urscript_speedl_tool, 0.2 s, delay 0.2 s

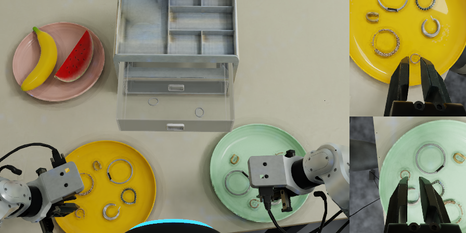R 153 813 215, -51 86 -3, -4 1 100, 14. L -185 812 193, 45 87 19, 42 -3 -91, 15. Camera 874, 0 91 41, 100 0 0

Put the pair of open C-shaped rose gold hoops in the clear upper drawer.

speedl(in_tool([-0.015, 0.002, 0.025, 0.02, -0.01, -0.04]), a=5) # right
rq_move(208) # right
speedl(in_tool([-0.020, -0.003, 0.028, -0.02, -0.01, 0.00]), a=5) # left
rq_move(208) # left
